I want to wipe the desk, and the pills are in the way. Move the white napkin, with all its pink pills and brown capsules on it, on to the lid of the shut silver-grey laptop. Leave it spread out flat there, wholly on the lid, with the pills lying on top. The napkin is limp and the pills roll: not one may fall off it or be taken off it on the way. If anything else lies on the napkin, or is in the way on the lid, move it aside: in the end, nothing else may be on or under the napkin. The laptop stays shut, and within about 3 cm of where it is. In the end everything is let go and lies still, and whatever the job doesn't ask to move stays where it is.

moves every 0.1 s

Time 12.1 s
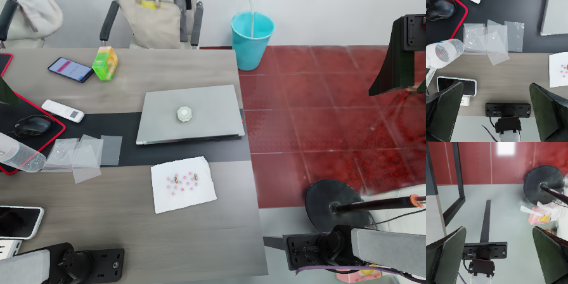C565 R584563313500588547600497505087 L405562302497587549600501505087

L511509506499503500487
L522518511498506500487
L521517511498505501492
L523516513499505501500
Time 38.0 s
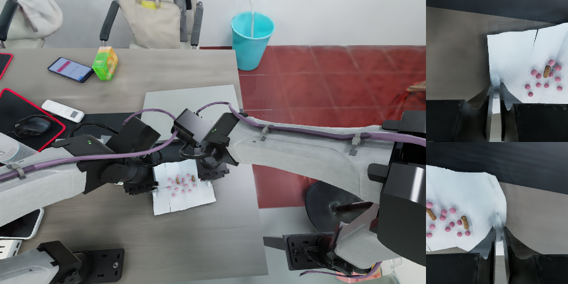C565 R496633288485598513597512521009 L459633281509598518597487521008

R500485500 L500487500
R501485498499500500492 L500487498500500499492
R502485496498500500492 L500487497499500498492
R502484495497500501492 L501485496499500497492
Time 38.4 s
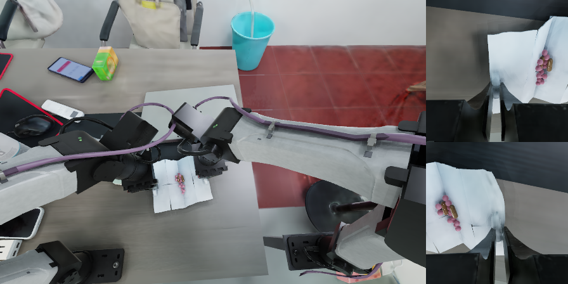C565 R494629289482597514597515521009 L460628281512597520597484520008

R501483495497500502492 L503484497499500497492
R499481494497500503492 L504482498499500496492
R497480493496499503492 L506481498499500495492
R496477494496499503492 L506479499499500495492
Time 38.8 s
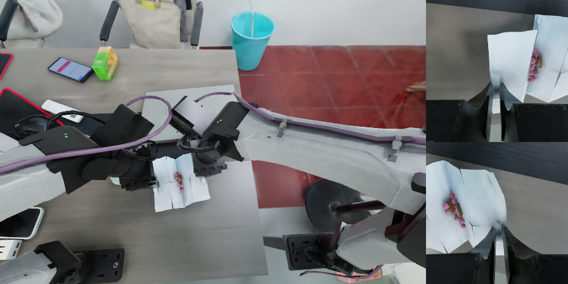C565 R492623288477596513596520521009 L462622281517596521596479519008

R497476494496499503492 L505477499499499495492
R501474493497500501492 L503475498498499497492
R503472494497500500492 L502474497
R505471494497500498492 L500475496
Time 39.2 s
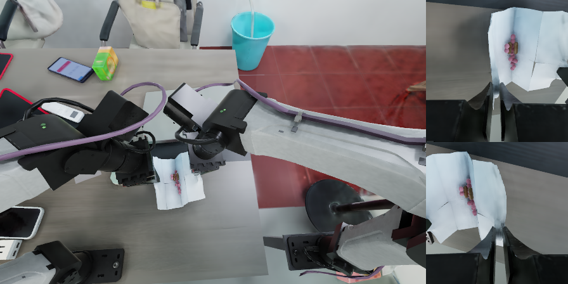C565 R490615289472595513595525521009 L464614283522595522595474518008

R506472494497500497492 L498475495497499501492
R509482493497500496492 L496484494497499502492
R510492492497499496492 L496492494497499502492
R511499492497499496492 L496500494497499502492
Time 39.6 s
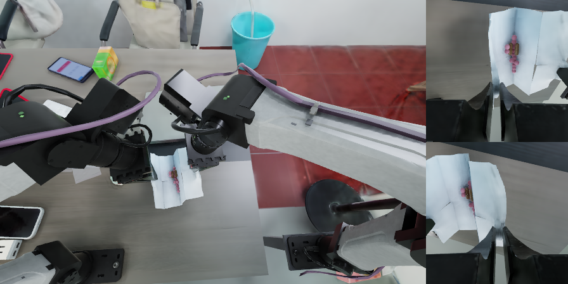C565 R489609288472595512595525521009 L464609282522595521595474519008

R509500494497499496492 L497501496498499502492
R508500495497499497492 L498501498
R507500495498499497492
R505499496
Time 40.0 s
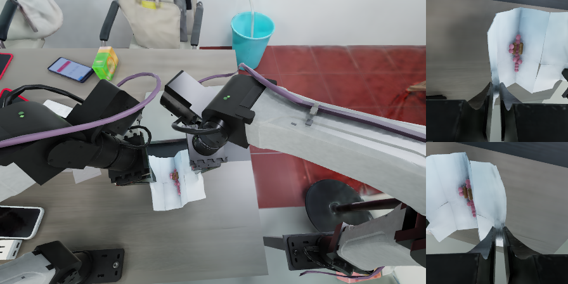C565 R491610287474596511595524520009 L463609281520596519595476520008

R503499498
R502499499
L500500502
L500500502
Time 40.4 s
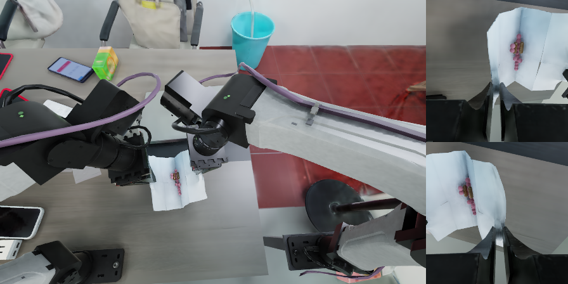C565 R491609287474596510595523520009 L463609281520596519595476520008

hold
L500500502
hold
hold
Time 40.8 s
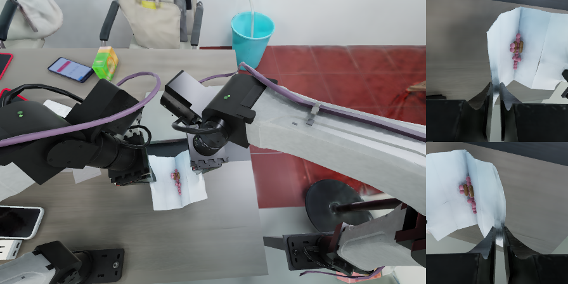C565 R491609287474596510595523521009 L463608281521596520595476520008

hold
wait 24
R500500501 L500500501
R500500502 L500500502
R501500508 L501500508
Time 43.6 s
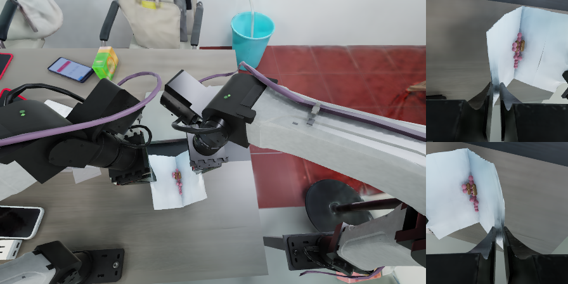C565 R491609287474596511595523521009 L464609282520596519595476520008

R502500513 L502500513
R504502524499501500492 L503500523500502500492
R507505532 L503501531
R508510539497502498492 L505500539500504499492
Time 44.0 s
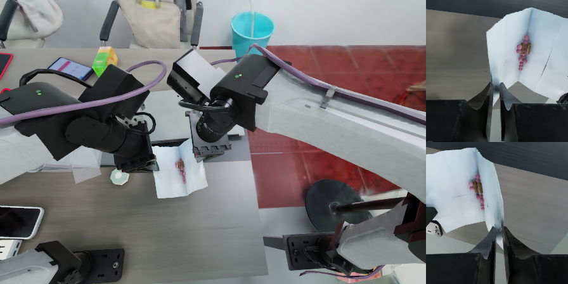C565 R492604295471595514594526520009 L464609290518596519595478523008

R508517541496501496492 L506500541500505499492
R507521534496500495492 L506500535500505498492
R508520533495499495492 L507500534500506498492
R508518534495499496492 L507500534500506497492
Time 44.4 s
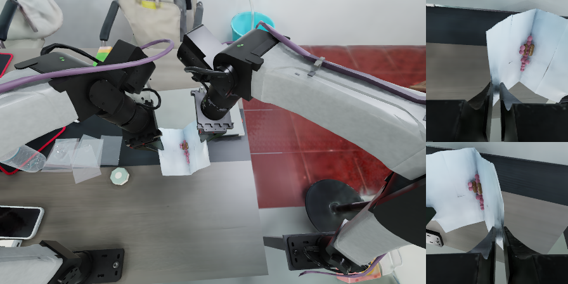C565 R494604308472595516595525518009 L466609304518596520595478521008

R508518538495500496492 L508500538499506497492
R510521539494500496492 L507501538498506498492
R510522538494500496492 L508501538498506498492
R509522536493499496492 L506502535497506498492
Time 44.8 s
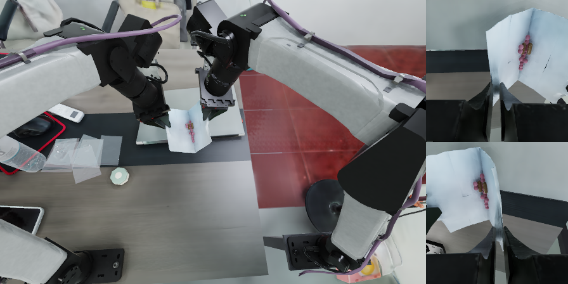C565 R495604324472594518595525516009 L469608320519595523595476519008

R510522535493499496492 L505503533496506499492
R510523534492499496492 L504503532495506499492
R510525526492499496492 L503504524495506499492
R510526524491499496492 L502505521494506499492
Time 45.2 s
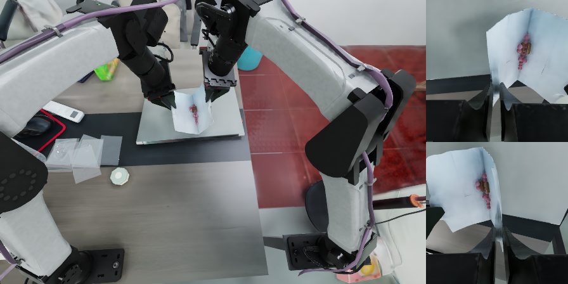C565 R497603338472594520595525515009 L471608335520595524596475517008

R510526523491499495492 L501505519493505500492
R509528520491499496492 L502507517494505499492
R511534512489500495492 L500511510493505500492
R512540499487500494492 L498517496492505500492
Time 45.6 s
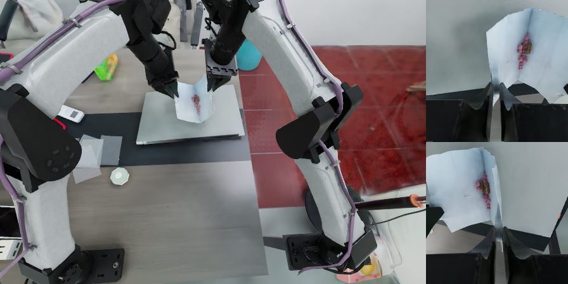C565 R498604347472594521596526515008 L472608344520595524596476515008

R508541496488499495492 L499520493493504500492
R507544495489499496492 L496524491494503499492
R507546496491499497492 L494530491494503499492
R510548498492499497492 L492530493496503498492
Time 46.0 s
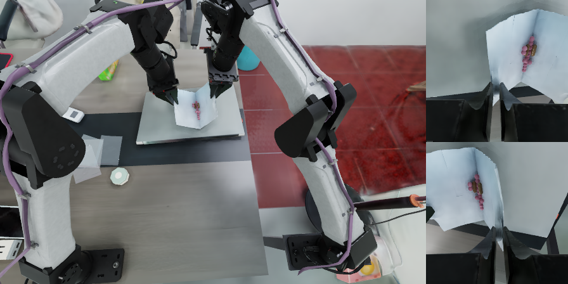C565 R501613344477597512597521513008 L471616341518597517596479516008

R509539502496500499492 L493522497499503497492
R501515512504500504492 L494514505503502496492
R497503511506499505492 L496503508505502496492
R498503509504499505492 L499499506505502496492
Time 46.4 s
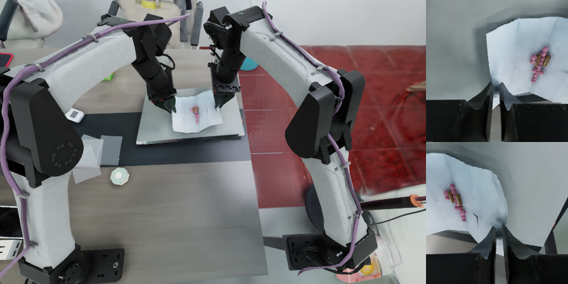C565 R503620345478597510597520513008 L468623340518597514597480516008

R499507507502499503492 L500499504504503496492
R501513504 L499501501503502497492
R502515502 L498501500503502497492
R502515502 L497501499502502497492
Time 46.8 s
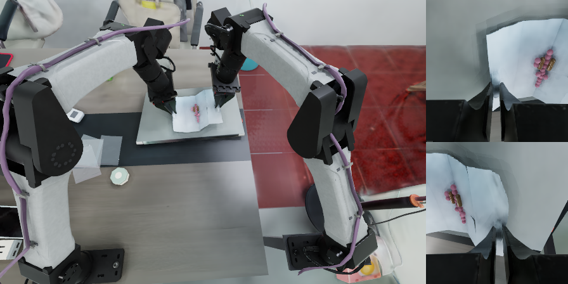C565 R504622345478597511597521514008 L468626341518597515597479516008

R502512503 L498499500503502497492
R501508503501501503492 L499494501503502496492
R500506503 L499493500503502496492
R500503503 L500491500503503496492
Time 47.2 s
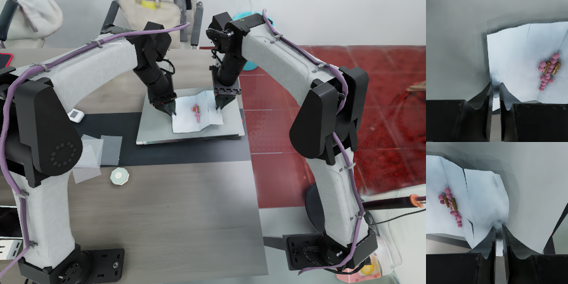C565 R504624345478597511597521514008 L468627341518597515597479516008

R499503503 L500490500503503497492
R499503502 L500489500503502497492
R500504501 L500489499503502497492
R500503501 L500490499502502497492
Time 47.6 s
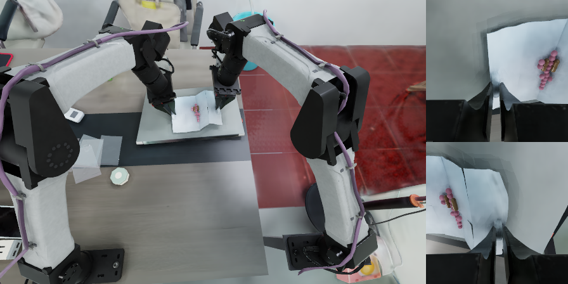C565 R504624345477597511597522513008 L467626341520597517596478515008

R500502501 L500493500501502497492
R499500502 L501498500
L501502499
L501502498
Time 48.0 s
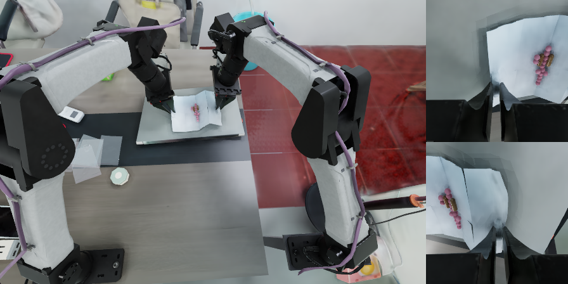C565 R504624346476596511596523513008 L467624341522596518596476513008

L501502498
L500502498
L500502498
L500502498
L500502498
L500502499
